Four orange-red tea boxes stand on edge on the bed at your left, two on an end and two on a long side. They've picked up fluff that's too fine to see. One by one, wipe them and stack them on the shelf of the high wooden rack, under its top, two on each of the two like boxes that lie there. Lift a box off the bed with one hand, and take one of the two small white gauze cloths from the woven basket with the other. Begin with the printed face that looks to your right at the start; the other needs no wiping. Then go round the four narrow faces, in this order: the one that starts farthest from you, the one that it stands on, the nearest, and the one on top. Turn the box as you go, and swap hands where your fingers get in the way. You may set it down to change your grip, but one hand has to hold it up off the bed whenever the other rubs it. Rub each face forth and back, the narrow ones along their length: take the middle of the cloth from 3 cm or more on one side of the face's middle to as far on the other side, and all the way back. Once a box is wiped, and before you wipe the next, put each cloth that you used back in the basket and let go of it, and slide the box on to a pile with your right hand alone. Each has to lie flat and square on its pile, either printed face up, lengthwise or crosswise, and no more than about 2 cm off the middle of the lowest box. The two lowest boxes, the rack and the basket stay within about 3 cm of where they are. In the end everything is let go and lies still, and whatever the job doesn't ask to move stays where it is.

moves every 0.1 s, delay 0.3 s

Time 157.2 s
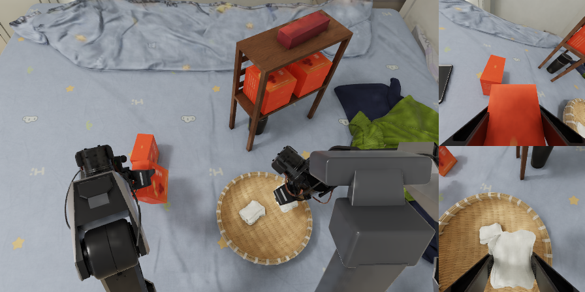C558 R554686328484597517592508539043 L457676342527572564595469494049

R500483504507508508490 L539488513507509490490
R500487502504505505490 L528491509505506493490
R501487502504506505490 L528491508504507493490
R499485503506508507490 L533488510505508491490
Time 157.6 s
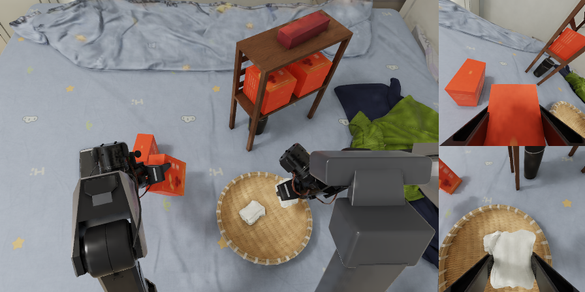C558 R553681329477594527594514531043 L470673347541562567590459483049

R499483503506508508490 L538486513506509490490
R500486502504505506490 L527489510505507493490
R500487502504505505490 L528488509505507493490
R499486502506507506490 L533486510505508491490
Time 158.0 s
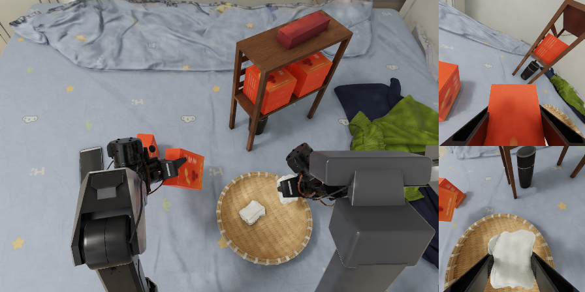C558 R553676330472590535595521523042 L482671350553554565583450474049

R498484502506508507490 L540484510506510490490
R499488501504505505490 L528488508505507493490
R499488501504505505490 L529490506504507493490
R499487502505507506490 L534489507504508492490
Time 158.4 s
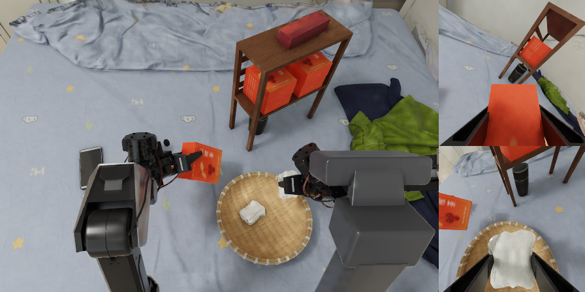C558 R553672331470586542595526517042 L492669353562546563576444466049

R498485502506507507490 L541488507505510490490
R498489501504504505490 L529490505504507493490
R499491501503504505490 L529495502504507494490
R499490502504506505490 L534496502504507492490
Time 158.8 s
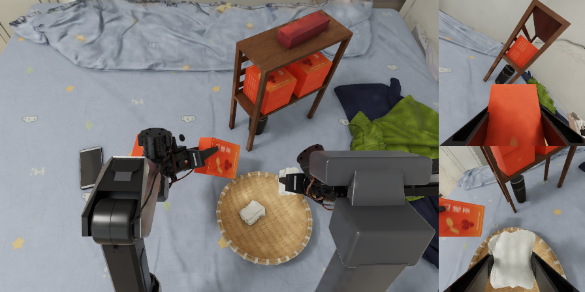C558 R553668332467580551594533509042 L505666356573536558565438456049

R498489502504506506490 L541498501504509491490
R498492501503504504490 L530499500503507494490
R499495502503503503490 L529502497503507495490
R498496503502503504490 L531500495503507494490
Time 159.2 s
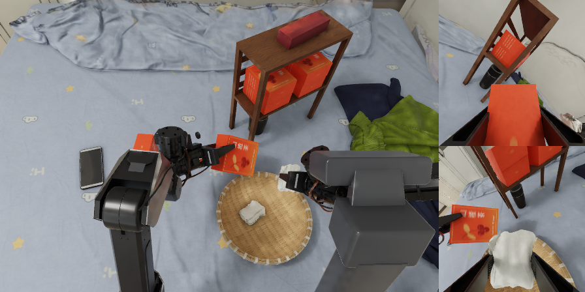C558 R552665333466576556593538505042 L515666357580528554557435450049

R498496503502504503490 L532502494502507494490
R498496503502503502490 L527502495502506495490
R498498502 L517499498503504497490
R498501503 L513494495502503497490
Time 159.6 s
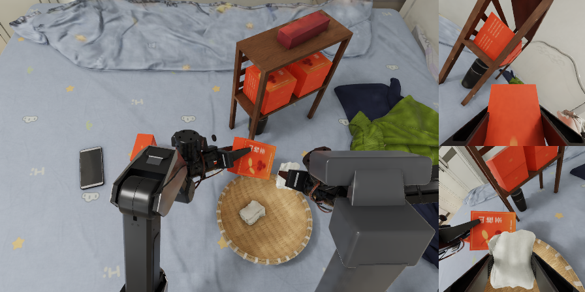C558 R552663334466572560591542502042 L528669355586521546547432444049

R498502504 L511490493502503496490
R498503504 L510490491502503496490
R498504503 L508493492502503497490
R497503503 L508493493502503497490
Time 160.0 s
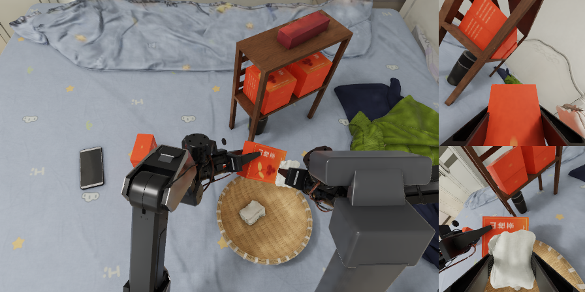C558 R551662335465571561590543502042 L534669354589517543542431441049

R497503503 L508492494502503497490
R497503503 L508492493501503497490
R498503503 L507492493501503497490
R498502503 L505492495502503498490
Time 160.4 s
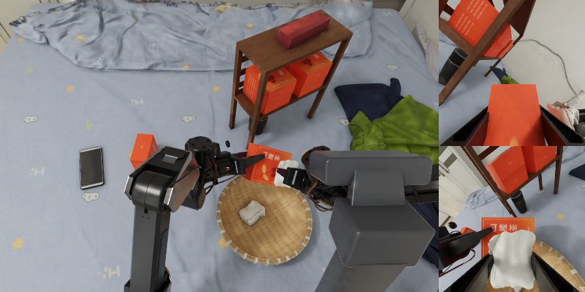C558 R550664336465571561590543501042 L536669351590515541539430440049

R499501502 L503493498
L502493499
L502493499
L502493499
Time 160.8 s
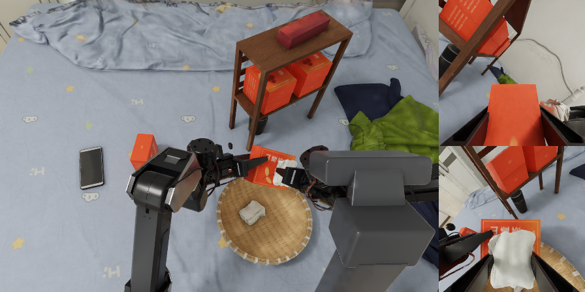C558 R550664336465571561590543501042 L537669349591514539537429440049

L502493499
L502494500
L501494500
L501496501
L500497501
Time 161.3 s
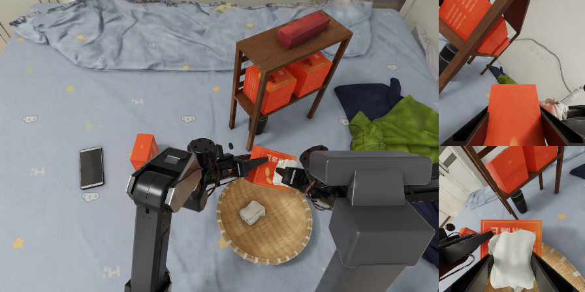C558 R550664336465571561590543501042 L538668349591514539536429439049

hold
hold
hold
R495513495
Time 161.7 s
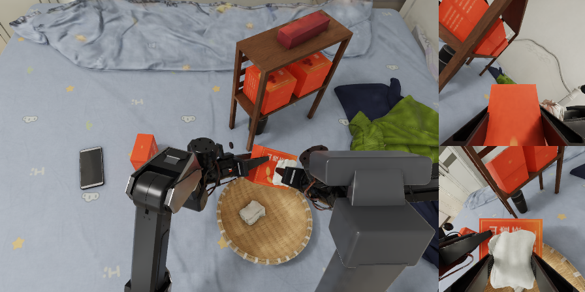C558 R550664336465571561590543501042 L538667349591513538536430439049

R491527491
R494527490
R494524488
R491520489
R493517492
R496516495
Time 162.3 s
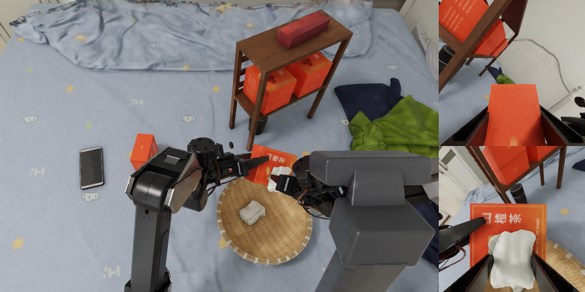C558 R547672334465570562590544501042 L538667349591513538536430439049

R501504506
R506495514
R510486523 L501499499
R513479531 L503499497
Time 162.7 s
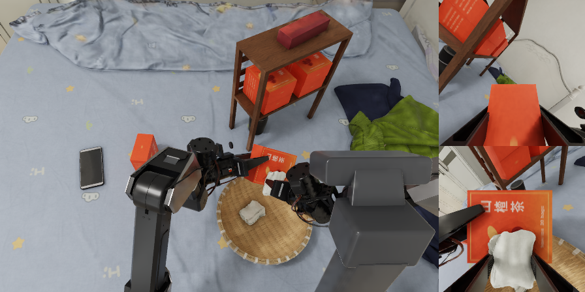C558 R545675333464570562590544502042 L537668349591513539536430439049

R513480529502503501490 L503500495
R512478530503504501490 L503501495
R513477531502503501490 L503501495
R510481526502502501490 L503501496
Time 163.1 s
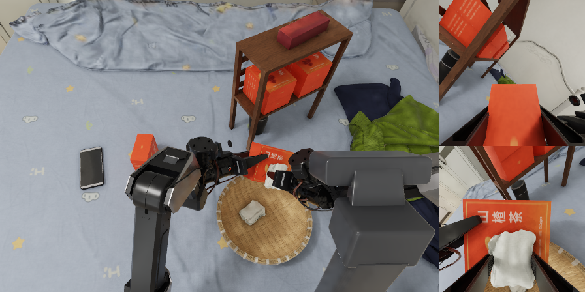C558 R547671341464572559590543503042 L537667351590513541537431438049

R509484522502503501490 L503500496
R508486517501503501490 L502500497
R502497505
R498508493
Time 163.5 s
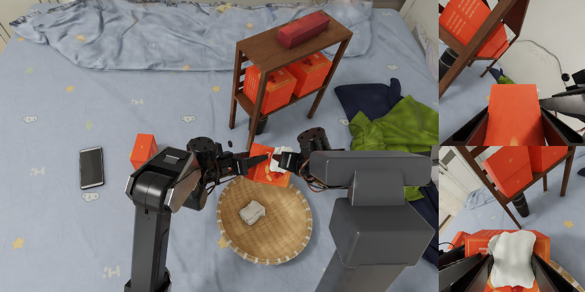C558 R550665348464571560590543503042 L537667350591513539536430439049

R493517480
R490523471 L500498502
R490522472498498499490 L500495504
R490526469498497498490 L499494505
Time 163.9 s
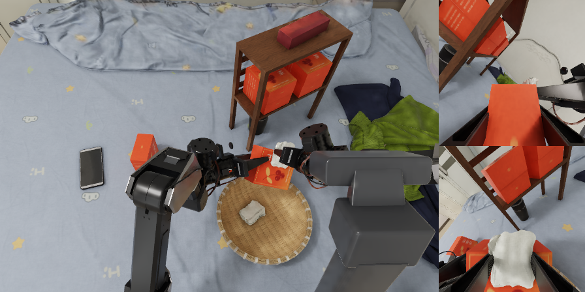C558 R550665349466569564590544500042 L538669348592514538536429440049

R490530467498498498490 L498495505
R491530468496497497490 L498496504
R494527473496497496490 L498497503
R495522478497498497490 L498497503
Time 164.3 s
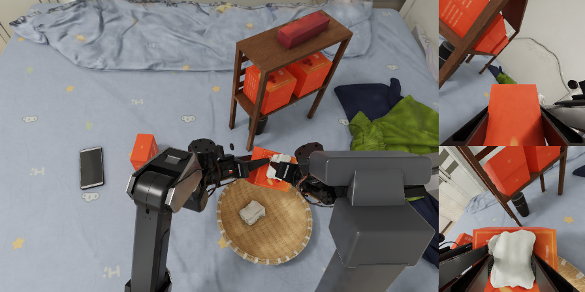C558 R547669341464567565589546501042 L538669348592514537535429439049

R499515481498499497490 L498499502
R502509484498498497490
R507498488498499498490 L499502501
R510488491 L499505500
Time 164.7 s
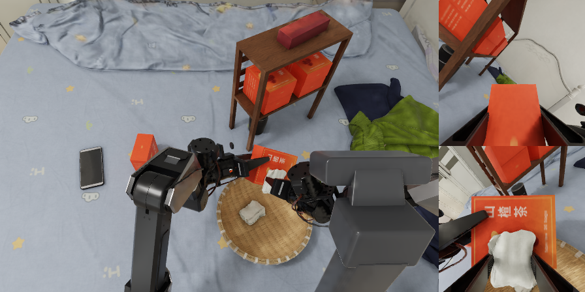C558 R544675333464568564589545501042 L538667349592512538535430438049

R511480499500495500490 L499506499510501506490
R511476506501491501490 L499507499523502511490
R514477514501489502490 L499507500532503514490
R515479518502487502490 L499507499537504516490
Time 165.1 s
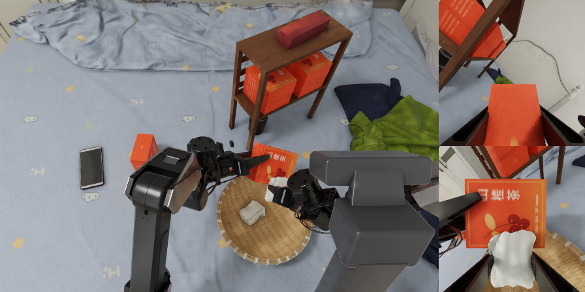C558 R546673329463571560590543505042 L538666349592511538536437432049

R516480522503486503490 L499508499538504517490
R516481523503484503490 L499509499538505517490
R516483525503484503490 L499509500539505517490
R515485526503485503490 L499509500539504517490
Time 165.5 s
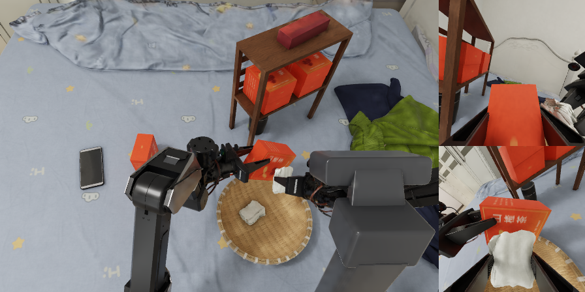C558 R550667334449569552586544526042 L538665349592511538539492408049

R513489524503486502490 L499508500533503514490
R511492521503488502490 L498508500525502511490
R507496514502493501490 L498509500514501508490
R504501512501495500490 L498509499503500504490
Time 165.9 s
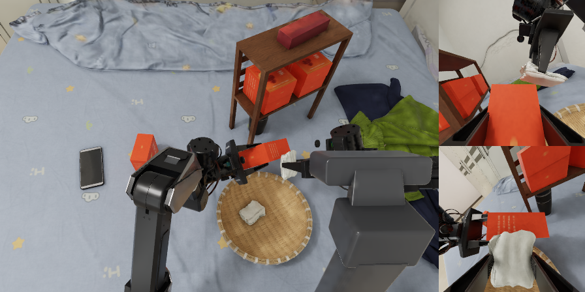C558 R554661343434564539574546549042 L538665349592511538528552419049

R501503509500493500490 L498508499
R501503509500494500490 L498507500
R499505507 L498507500
R497507504 L498507500
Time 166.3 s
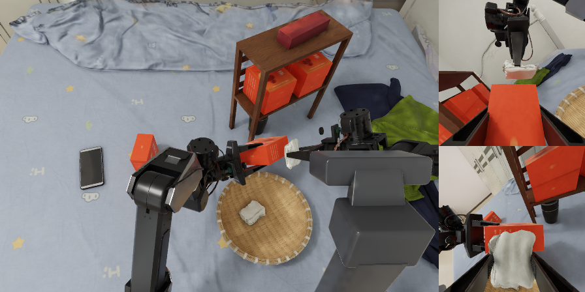C558 R555659348429561533567546558042 L538665349592511538523564427049

R495508501 L499506500
R494507501 L499505500
R495505501 L500503500
R497503501
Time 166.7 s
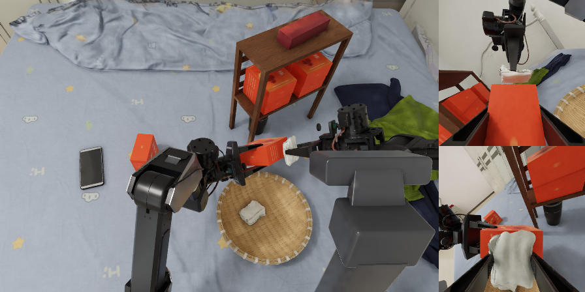C558 R554661350428562532566546560042 L538666349592512538523563426049

R498501500
hold
hold
hold
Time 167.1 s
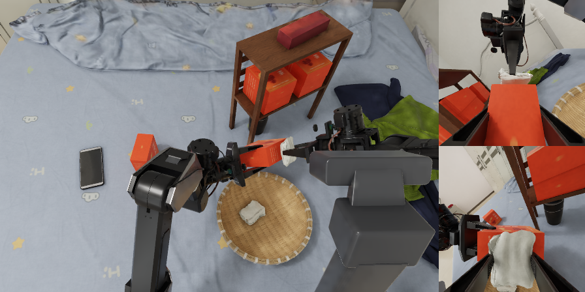C558 R554662351428562532566546560042 L538667349592512538522563426049

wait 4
R504509507
R509518515
R511523520
R510524520
R503518514
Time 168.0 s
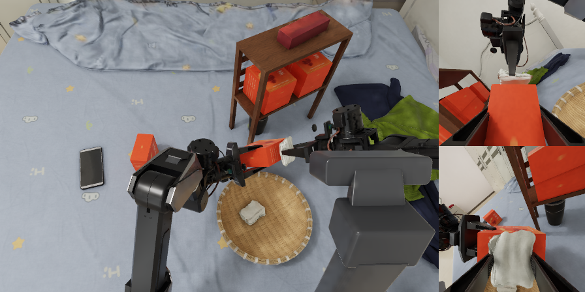C558 R554665353428561531565546560042 L538667349592512538522563426049

R499513509
R491502498
R486494490
R478486481 L500498499
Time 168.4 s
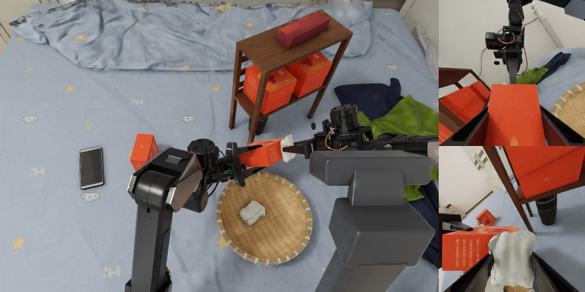C558 R556671359428562532566546559042 L538668349591513539523563426049

R473480476 L502497499
R479483481500497502490 L503497498
R479483481500498502490 L502497499
R477483479 L502498499
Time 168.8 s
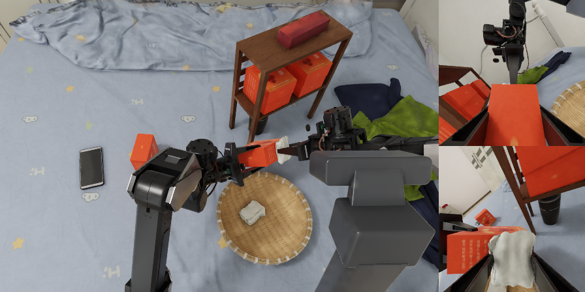C558 R550669355430563534568544558042 L537668349591514540523563425049

R480485482500497502490
R485488486500497502490
R489492490
R496497497
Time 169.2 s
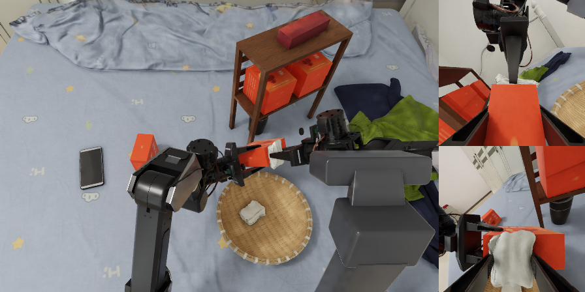C558 R543663348430563533567545559042 L538668349591513539523563426049

R505505505
R517513515
R524519522
R520519519
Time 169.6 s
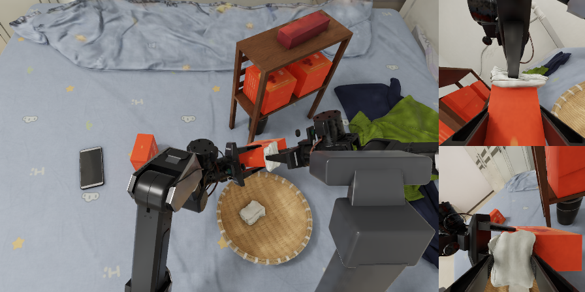C558 R542662347428562531566546560042 L538667349591513539523563426049

R520521518
R523523519
R522521517
R516519512
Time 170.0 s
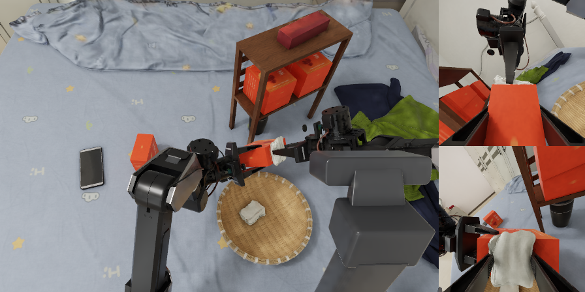C558 R548665353427560532564547561042 L538668349591513539523563426049

R512516509
R514509504
R515502500
R513493492
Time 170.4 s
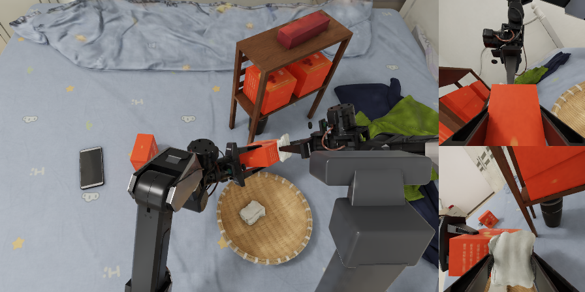C558 R554670359427560531564547561042 L538668349591513539523563425049

R511486488
R512482487502497504490 L498503501485497495490
R513481488504494508490 L498504501471496490490
R516485489505492510490 L498504501461495487490
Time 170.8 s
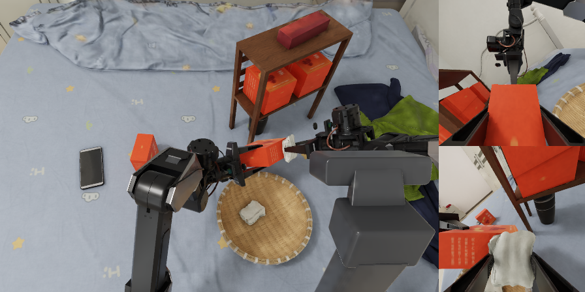C558 R559670358429563531566546559042 L538666349592512538523564426049

R516487488506491511490 L498505501454494484490
R518489488506491512490 L498504502453493483490
R517491487506490514490 L499503502454493484490
R517493488506490514490 L499504501454493484490
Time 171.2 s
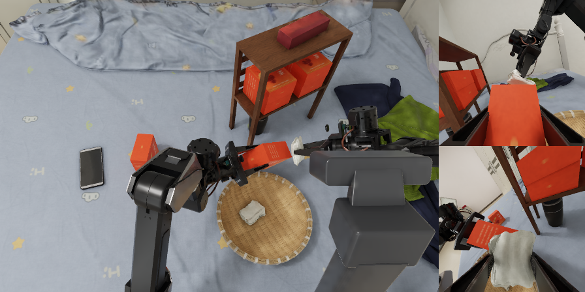C558 R563664352417550524551551569042 L538666349592512538537510408049

R516495487506490513490 L499503501453494483490
R513497489506490512490 L498503502453494483490
R510499490505491512490 L498503502455493485490
R507502494502495507490 L498503502474496492490
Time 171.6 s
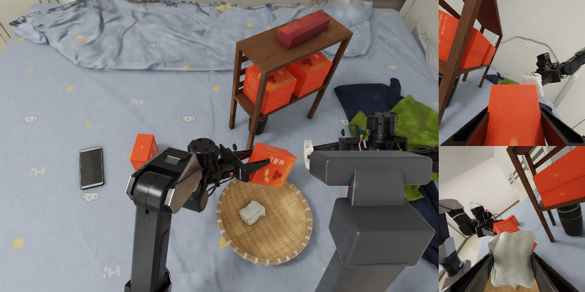C558 R568660347405529513527553580042 L538666349592511538537440429049

R503504495501496504490 L498502503473496491490
R500500494503494507490 L498503503458493485490
R498502496502497505490 L498503502465494488490
R496506499 L498504502476496492490
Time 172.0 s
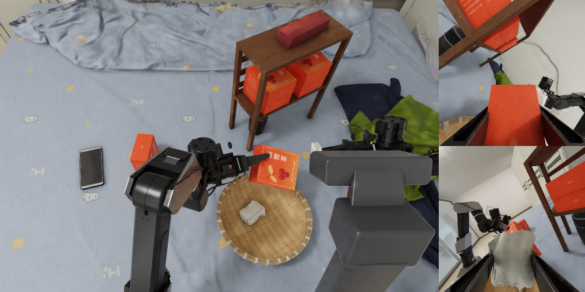C558 R571659344402517504512551585042 L538667349592512538524407472049

R493503499 L498504502479497493490
R492501499 L498504502479497493490
R493501499 L498505503482497494490
R497501500 L498505503476496492490
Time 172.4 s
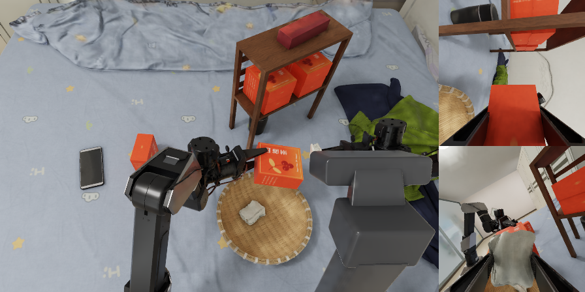C558 R570659343401512502508550586042 L538666349592512538508401510049

L498505503468495490490
L498505502481497494490
L498504502495499499490
L498504502
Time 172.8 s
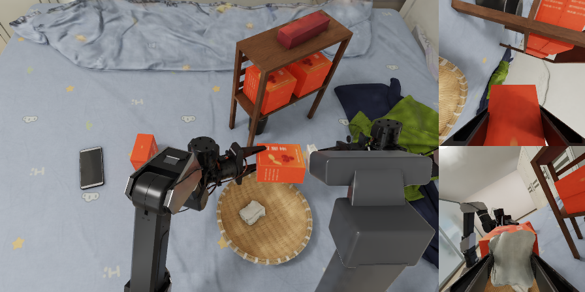C558 R568660343401512502508550586042 L539666348592512538492413548049

L498506502
L498506502
L498505502
L498504502
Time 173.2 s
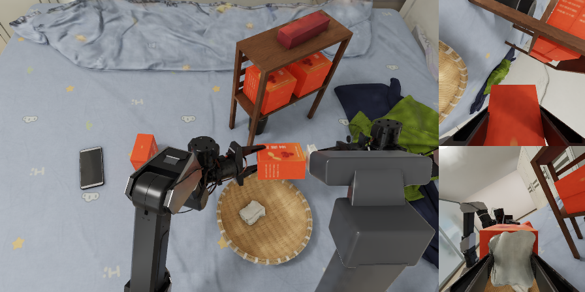C558 R568660343401512502508550586042 L539666348592511538490414550049

L498503502
L499502501
hold
hold
hold
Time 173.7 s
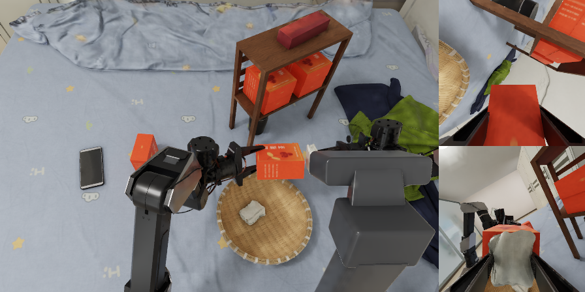C558 R568660343401512502508550586042 L538667349592513538490415552049

R496507509500501499490
R492513519499502498490
R489516523
R489517522
R491513514
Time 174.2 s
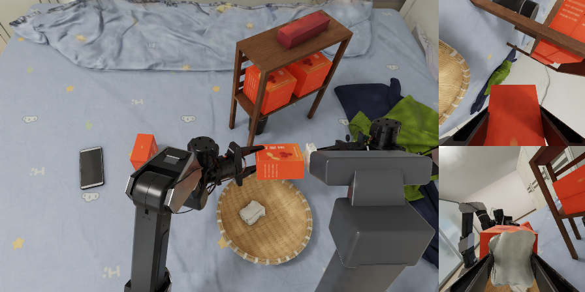C558 R567661347401513504510549586042 L538667349592513538490415552049

R492509507
R494498493
R495491482
R494484470
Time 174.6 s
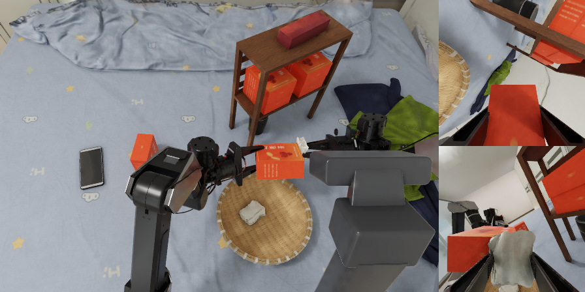C558 R563665353401514504510550586042 L538668349591513538490415552049

R493476465
R493477471502497502490
R492476470502497502490
R491476467
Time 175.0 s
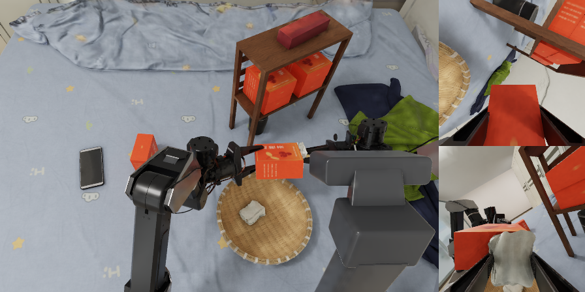C558 R562664345401516506514552584042 L538667349592513538490415551049

R492478471502497502490
R493481477502497502490
R494485481501498502490
R497493494502497502490
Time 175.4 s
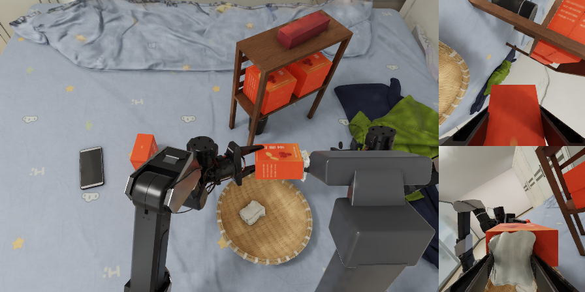C558 R561657336401516505513552585042 L538667349592512538490415551049

R499502509502497502490
R502511524
R504519532
R504518529 L502498497
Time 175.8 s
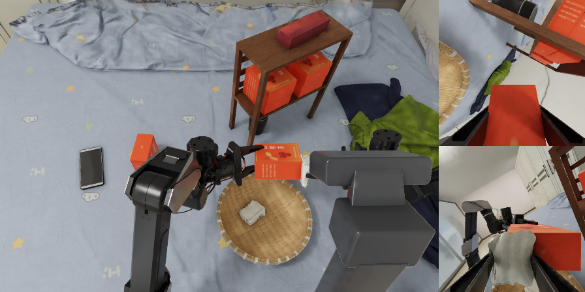C558 R560655333401514503510551585042 L537667350591513539490415551049

R504520529 L503496497
R504522530 L502496498
R503521528 L501497499
R503519523 L501497499
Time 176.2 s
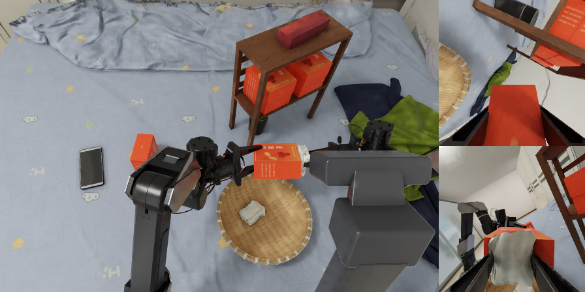C558 R561660344401512502508550586042 L537668349591514539490415552049

R502516518 L501497499
R505511511 L501497499
R508506504 L500498500
R513500497
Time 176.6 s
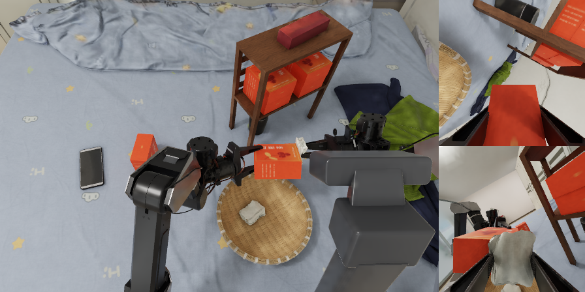C558 R563665353401513503509550586042 L537668349591513539490415552049

R517495493 L497501503
R517490486500504496490 L497505500498492503490
R515484482502507493490 L496507497496486505490
R510478476503509490490 L499507489495485506490
